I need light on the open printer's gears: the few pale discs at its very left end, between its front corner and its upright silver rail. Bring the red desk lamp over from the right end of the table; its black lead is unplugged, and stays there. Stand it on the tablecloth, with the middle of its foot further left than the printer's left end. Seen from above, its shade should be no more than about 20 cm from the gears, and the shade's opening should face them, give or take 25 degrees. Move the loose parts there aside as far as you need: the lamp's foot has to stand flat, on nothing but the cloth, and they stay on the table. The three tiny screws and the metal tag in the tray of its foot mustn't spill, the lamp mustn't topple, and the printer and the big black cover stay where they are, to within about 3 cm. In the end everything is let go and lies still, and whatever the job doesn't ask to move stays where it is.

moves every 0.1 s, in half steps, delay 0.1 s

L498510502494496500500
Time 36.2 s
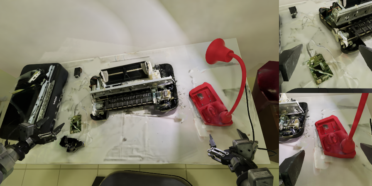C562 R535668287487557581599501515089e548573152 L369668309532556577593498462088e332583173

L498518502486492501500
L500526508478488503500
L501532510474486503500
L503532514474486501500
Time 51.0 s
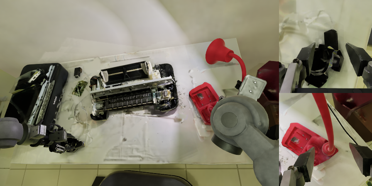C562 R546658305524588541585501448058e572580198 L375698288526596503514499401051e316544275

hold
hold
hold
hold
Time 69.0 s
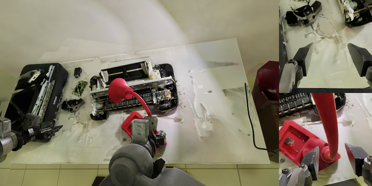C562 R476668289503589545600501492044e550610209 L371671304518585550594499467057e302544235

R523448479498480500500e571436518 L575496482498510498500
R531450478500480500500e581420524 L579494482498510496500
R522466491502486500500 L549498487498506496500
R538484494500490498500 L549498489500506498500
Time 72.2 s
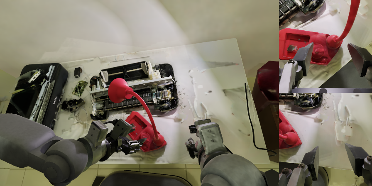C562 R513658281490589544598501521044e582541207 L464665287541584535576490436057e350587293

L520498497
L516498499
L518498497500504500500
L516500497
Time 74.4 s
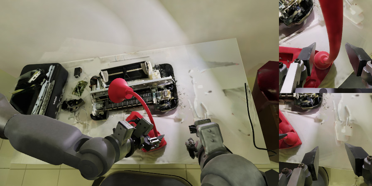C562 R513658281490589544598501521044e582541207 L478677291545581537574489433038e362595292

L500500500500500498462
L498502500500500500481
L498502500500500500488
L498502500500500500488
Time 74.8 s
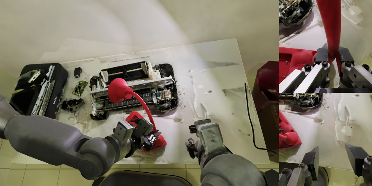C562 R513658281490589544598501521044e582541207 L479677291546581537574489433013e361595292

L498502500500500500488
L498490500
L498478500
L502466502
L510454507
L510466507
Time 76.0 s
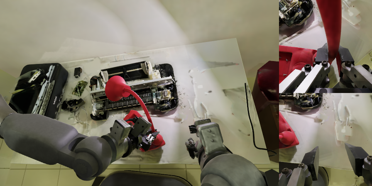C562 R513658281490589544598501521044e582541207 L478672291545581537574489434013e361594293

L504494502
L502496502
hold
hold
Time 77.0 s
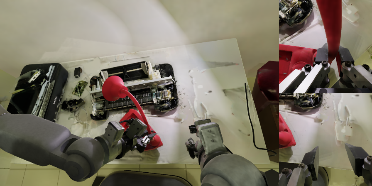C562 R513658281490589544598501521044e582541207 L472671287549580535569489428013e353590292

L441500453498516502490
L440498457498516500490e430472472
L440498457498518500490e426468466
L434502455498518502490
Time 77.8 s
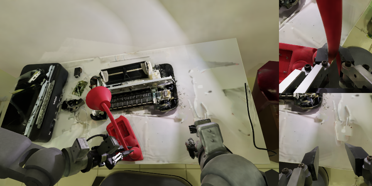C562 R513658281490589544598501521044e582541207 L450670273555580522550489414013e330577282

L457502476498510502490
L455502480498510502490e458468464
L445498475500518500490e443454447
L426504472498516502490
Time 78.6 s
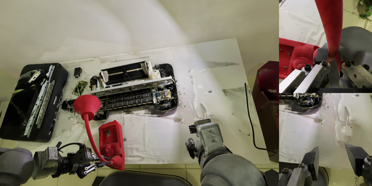C562 R513658281490589544598501521044e582541207 L429670264559580509529489405013e312559265

L453504490500508502490
L456502494500508500490e477474445
L443498487498518498490
L423504492500518502490
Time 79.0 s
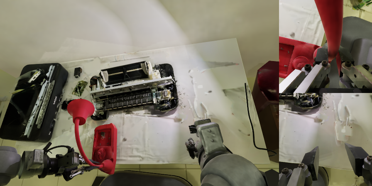C562 R513658281490589544598501521044e582541207 L418670260559581501518488402013e306551253

L454502500502508500490
L456502498498510500490
L442498493498518498490
L424504502500518500490
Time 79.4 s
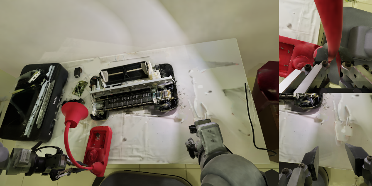C562 R513658281490589544598501521044e582541207 L407670259559581494506488401013e303546241

L454504506502510500490
L456502508502510500490
L442496505500520498490
L424502510500520500490
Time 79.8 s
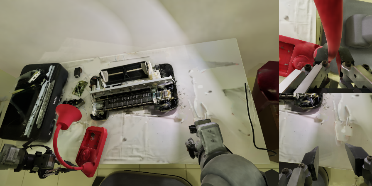C562 R513658281490589544598501521044e582541207 L395670258558580486492488401013e302543233

L453502515502510502490
L455502514500510500490
L445498511498520498490
L425502522500522502490
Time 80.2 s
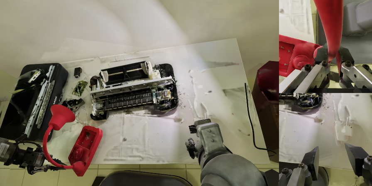C562 R513658281490589544598501521044e582541207 L384670260555580479480488403013e301543230

L455502518502510500490
L459502522502510500490
L445500521500520498490
L430504534500522500490
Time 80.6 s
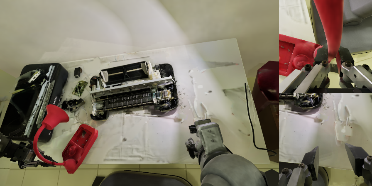C562 R513658281490589544598501521044e582541207 L373670264552580472467489406013e301543232

L457504524500512500490
L459506526500512500490
L453504529500518500490
L448506539500516502490
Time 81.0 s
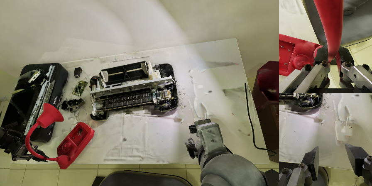C562 R513658281490589544598501521044e582541207 L363671269548581465455488411013e302544237

L460506530500512500490
L471510522500508498490e503514518
L475514517500506500490e503516516
L481514511500506500490
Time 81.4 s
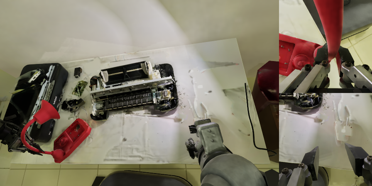C562 R513658281490589544598501521044e582541207 L357673275545581462448489415013e303546243

L484512505
L488510505498504498490
L492506504
L496508500
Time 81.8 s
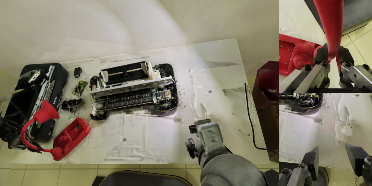C562 R513658281490589544598501521044e582541207 L354675276543581461445489417013e303547246

L498514496
L500518494
L496516496
L494510494
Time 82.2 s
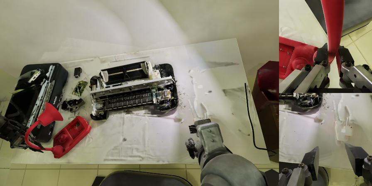C562 R513658281490589544598501521044e582541207 L355677277544581461445490417013e304548248

L496506492
L496506492
L496506492
L496506492
L494504494
L494504494
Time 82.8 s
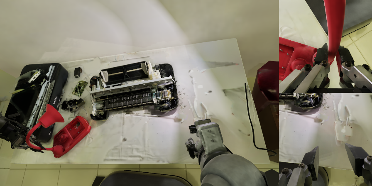C562 R513658281490589544598501521044e582541207 L355677277545580461445490417013e304548247

L496504494
L496502496
L496502496
L496502496
L496502496
L496502496
L496502496
L496502496
L496502496
L496488498
L498474500500496502490
L500476504500488500490
L506486508502484498490
L506494508502482498490
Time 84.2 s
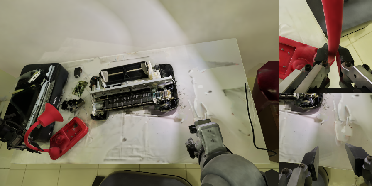C562 R513658281490589544598501521044e582541207 L353675276546581463452488413013e303547244

L506500504502482498490
L504506502502490498490
L504508502
L504512502
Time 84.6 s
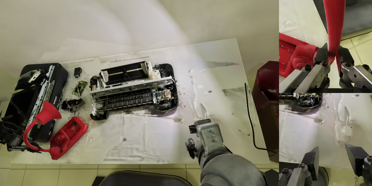C562 R513658281490589544598501521044e582541207 L353676276549581467459488409013e303546242

L504508504
L504502502
L504498504
L504498504
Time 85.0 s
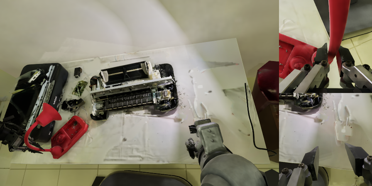C562 R513658281490589544598501521044e582541207 L354677276549581468459489409013e303547243

L504498504
L504498504
L504498504
L502498504
L502498504
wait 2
L502498502500500500532
L502498502500500500532
L500500500500500500528
L500500498500500500511
hold
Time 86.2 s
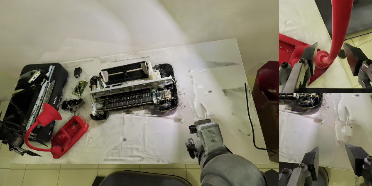C562 R513658281490589544598501521044e582541207 L354677277549581468459489409045e303547243

hold
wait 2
L486482507
L477464513
L464440530
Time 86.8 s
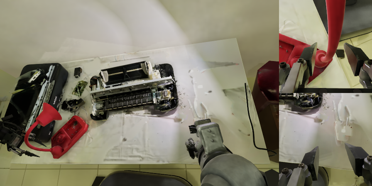C562 R513658281490589544598501521044e582541207 L352673277549581467459488410045e302546241

L454424537
L454428539
L460438534
L477466521
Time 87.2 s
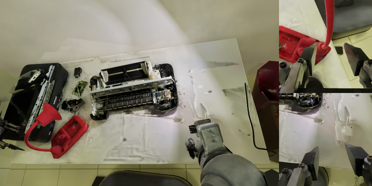C562 R513658281490589544598501521044e582541207 L343659283549580467459488410045e302544235

L493490510
hold
hold
hold
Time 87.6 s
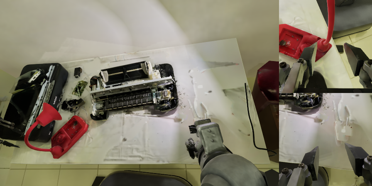C562 R513658281490589544598501521044e582541207 L342658284549581468459489409045e302544234

hold
hold
hold
hold
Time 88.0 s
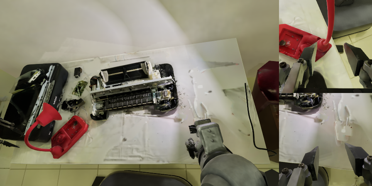C562 R513658281490589544598501521044e582541207 L342658284549581468459489409045e302544234

hold
hold
hold
hold
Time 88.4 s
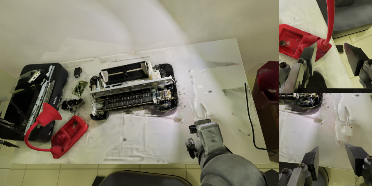C562 R513658281490589544598501521044e582541207 L342658284549581468459489409045e302544234

hold
hold
hold
hold
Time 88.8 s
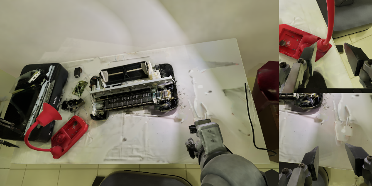C562 R513658281490589544598501521044e582541207 L342658284549581468459489409045e302544234

done
